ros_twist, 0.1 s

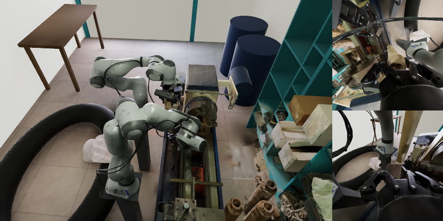R 265 19 529, -56 65 -52, 77 64 -3, 49. L 227 147 693, -2 4 -100, -94 33 3, 61. Camera 303 -902 1706, -6 69 -72, 100 9 0

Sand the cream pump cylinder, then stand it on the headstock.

right_twist: {linear: {x: -0.013, y: 0.063, z: 0.097}, angular: {x: 0.36, y: 0.23, z: -0.28}}
right_gripper: {position: 0.009}
left_twist: {linear: {x: 0.000, y: 0.000, z: 0.000}, angular: {x: 0.00, y: 0.00, z: 0.00}}
left_gripper: {position: 0.022}
